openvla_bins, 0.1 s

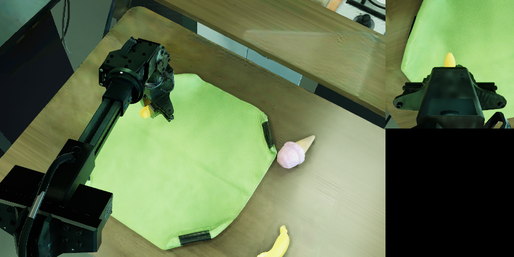R -64 -36 790, -1 40 92, 63 71 -30, 17. Camera 756, 0 -42 -91

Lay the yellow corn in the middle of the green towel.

133 139 126 129 126 124 0
